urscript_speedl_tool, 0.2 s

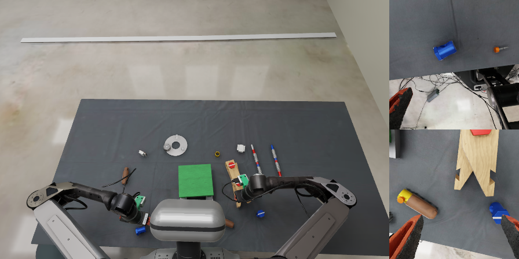R 212 1049 229, -5 100 3, 97 5 23, 73. L -257 1025 125, 3 99 -11, 98 -5 -18, 99. Camera 1212, -1 87 50, 100 2 0

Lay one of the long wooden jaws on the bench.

speedl(in_tool([0.059, 0.014, 0.012, -0.03, 0.14, -0.05]), a=5) # right
rq_move(69) # right
speedl(in_tool([0.000, 0.000, 0.000, 0.00, 0.00, 0.00]), a=5) # left
rq_move(0) # left
